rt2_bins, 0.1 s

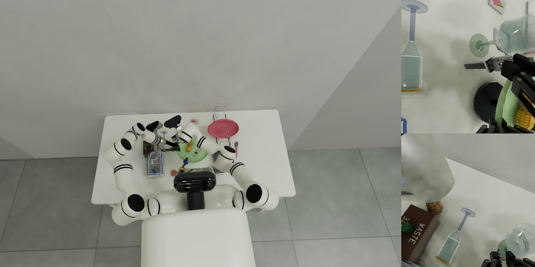R 485 83 139, 44 21 -87, 45 -89 1, 15. L 405 88 114, 0 -55 -84, 1 -84 55, 6. Camera -187 -10 1438, 46 -3 -89, -9 -100 -1

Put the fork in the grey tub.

0 128 128 128 128 128 128 202 128 128 128 128 128 128 255
